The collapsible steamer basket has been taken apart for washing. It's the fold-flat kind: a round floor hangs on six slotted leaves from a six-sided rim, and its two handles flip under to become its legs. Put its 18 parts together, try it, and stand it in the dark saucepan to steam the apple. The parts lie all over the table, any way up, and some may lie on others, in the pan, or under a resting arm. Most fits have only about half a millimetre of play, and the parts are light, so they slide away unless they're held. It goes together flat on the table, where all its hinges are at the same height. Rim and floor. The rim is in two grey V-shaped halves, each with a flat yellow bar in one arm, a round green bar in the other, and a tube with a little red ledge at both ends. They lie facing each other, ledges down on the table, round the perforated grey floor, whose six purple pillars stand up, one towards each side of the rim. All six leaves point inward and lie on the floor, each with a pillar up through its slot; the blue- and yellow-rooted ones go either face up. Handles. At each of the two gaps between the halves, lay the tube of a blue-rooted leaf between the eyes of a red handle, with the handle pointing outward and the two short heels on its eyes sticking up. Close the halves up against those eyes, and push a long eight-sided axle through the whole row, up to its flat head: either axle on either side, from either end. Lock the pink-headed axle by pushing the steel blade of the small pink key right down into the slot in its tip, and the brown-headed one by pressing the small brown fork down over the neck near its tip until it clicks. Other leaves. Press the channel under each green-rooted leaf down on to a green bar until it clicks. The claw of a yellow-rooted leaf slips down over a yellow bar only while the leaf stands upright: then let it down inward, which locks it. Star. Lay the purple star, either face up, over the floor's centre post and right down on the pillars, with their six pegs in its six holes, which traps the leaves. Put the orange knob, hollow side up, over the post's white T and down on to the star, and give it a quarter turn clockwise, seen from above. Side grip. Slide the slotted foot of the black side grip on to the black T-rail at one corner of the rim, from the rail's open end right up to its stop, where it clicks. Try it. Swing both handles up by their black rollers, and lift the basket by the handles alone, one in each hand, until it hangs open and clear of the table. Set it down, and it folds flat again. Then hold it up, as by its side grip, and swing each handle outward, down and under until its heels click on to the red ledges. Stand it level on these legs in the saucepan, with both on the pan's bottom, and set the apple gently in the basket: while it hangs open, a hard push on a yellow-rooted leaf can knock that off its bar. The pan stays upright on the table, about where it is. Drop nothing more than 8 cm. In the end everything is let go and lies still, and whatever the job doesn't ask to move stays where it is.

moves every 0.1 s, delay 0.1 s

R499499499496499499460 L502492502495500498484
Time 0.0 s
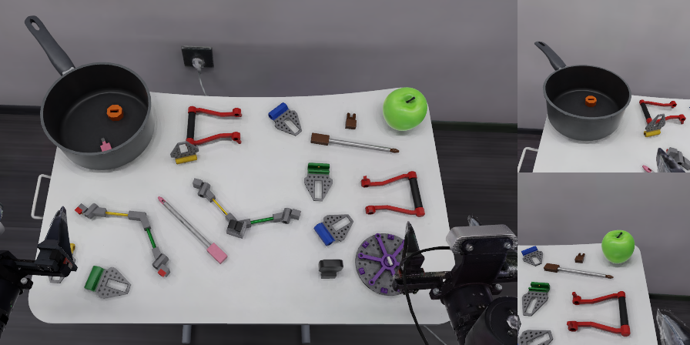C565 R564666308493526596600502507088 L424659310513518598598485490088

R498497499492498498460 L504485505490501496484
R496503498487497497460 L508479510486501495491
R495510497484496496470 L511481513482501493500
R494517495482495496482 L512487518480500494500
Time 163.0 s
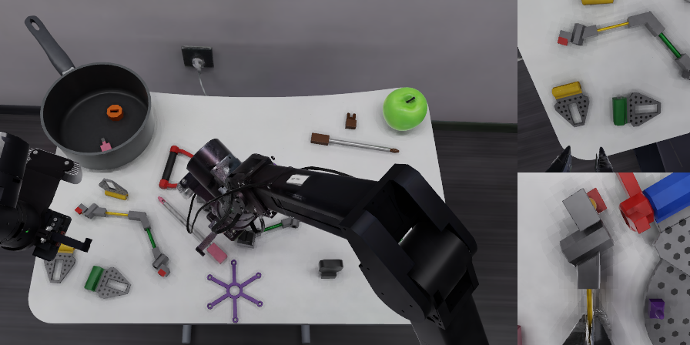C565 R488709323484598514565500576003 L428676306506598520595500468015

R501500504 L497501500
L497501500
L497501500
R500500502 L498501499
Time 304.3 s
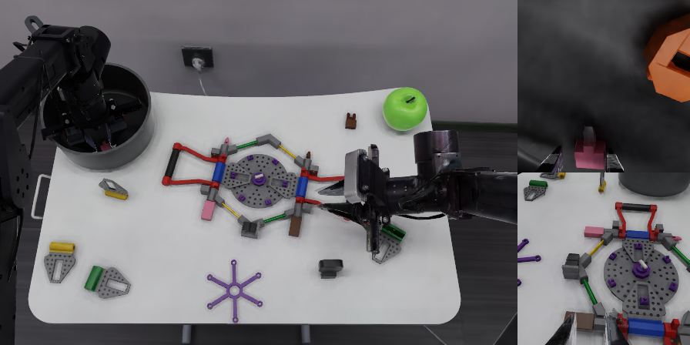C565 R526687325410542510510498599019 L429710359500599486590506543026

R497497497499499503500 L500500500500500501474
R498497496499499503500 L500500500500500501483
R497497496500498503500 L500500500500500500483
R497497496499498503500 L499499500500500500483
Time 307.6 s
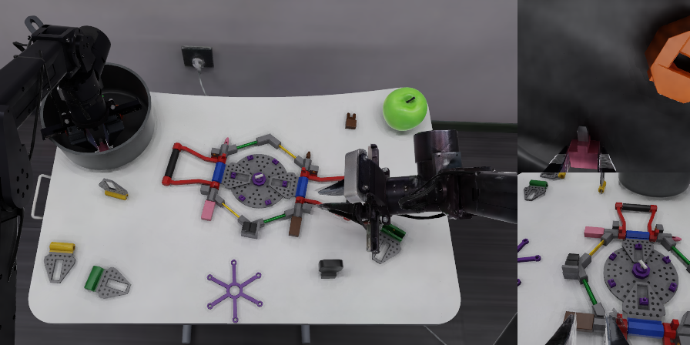C565 R526687325410542510510498599019 L429709359500599486590506542017

R497497496499498503500 L501468507508500499490
R498497497499498503500 L501458510511500498490
R497496496499498503500 L501458511511500498490
R497496497499499503500 L501461510510500498490
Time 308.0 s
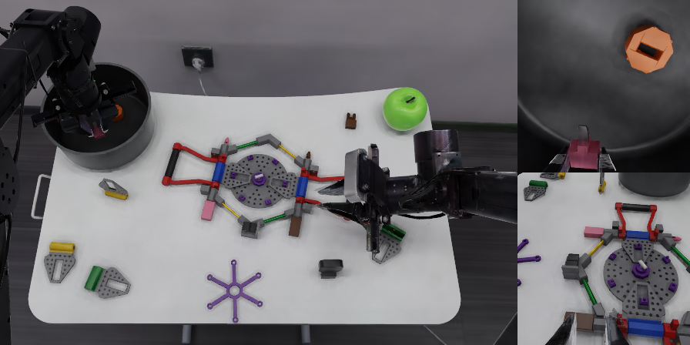C565 R526687325410542510510498600019 L429695362501600499590500543017

R497497496499499503500 L501461509510500498490
R498497496499499503500 L510471507508504497490
R497497497499498503500 L518482505505508495490
R497496497499498503500 L529495504504515493490
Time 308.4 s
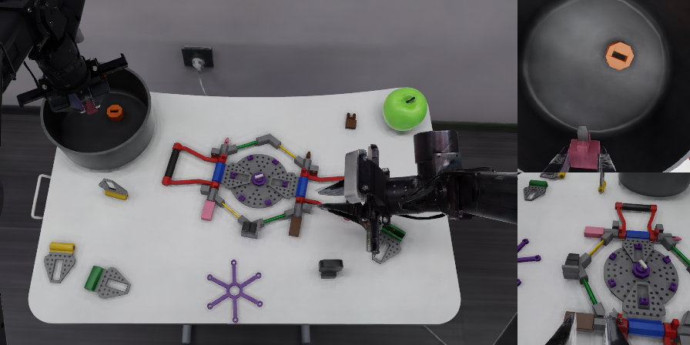C565 R526687325410542510510498599019 L431683366503600509591493540017

R498496497499499503500 L537500504505519492490
R498497496499499503500 L539502504507521491490
R497497496499498503500 L539503503507521491490
R497496497499498503500 L538503503508521491490
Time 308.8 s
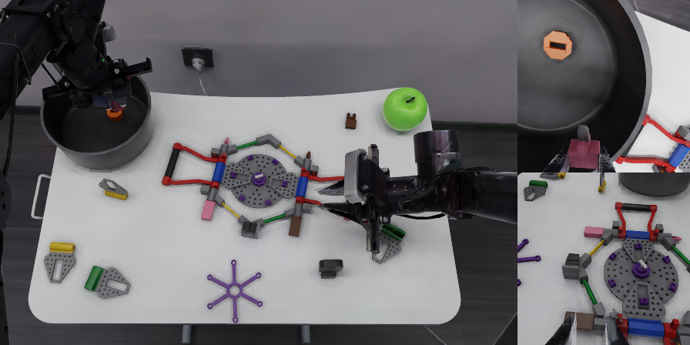C565 R526687325410542510510498599019 L444683366516598513597482516017

R497496497499499503500 L539503502508521491490
R497497496499499503500 L539502500509521491490
R497497496500498503500 L538502499509520491490
R497496497499498503500 L538502498510520491490
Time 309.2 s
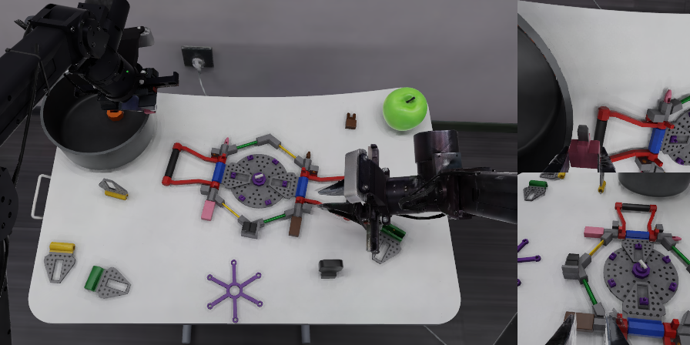C565 R526687325410542510510498599019 L458684365529594516596472490017

R497496497499498503500 L538503497510521492490
R497496497499499503500 L537502495510521492490
R498497496499499503500 L537501494511521491490
R498497496500498503500 L536501492511520490490
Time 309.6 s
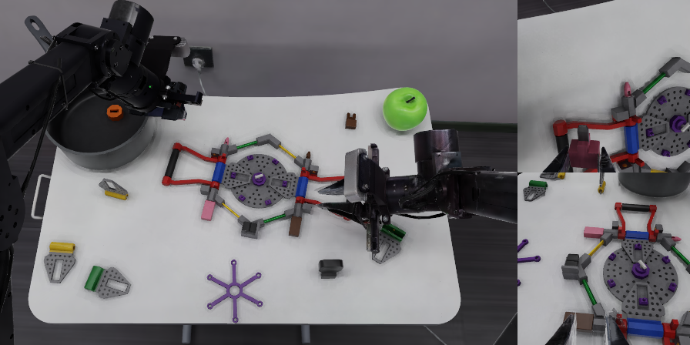C565 R526687325410542510510498599019 L471686363541589517587467464017

R497496497499498503500 L536500491511520490490
R497496497499499503500 L536500489511520491490
R497496497499499503500 L535500488512520491490
R498497497499498503500 L534499486512520490490
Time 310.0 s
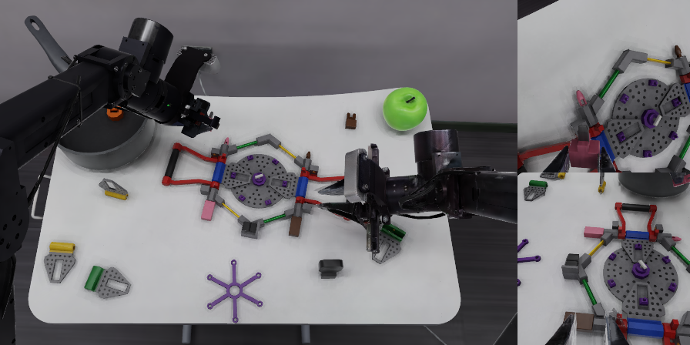C565 R526687325410542510510498599019 L483687358553583516572465441017

R497497497499498503500 L533499486512520490490
R497497496499499503500 L532498484513520490490
R497497496499499503500 L532498482513520490490
R497497496499498503500 L531498480513520490490
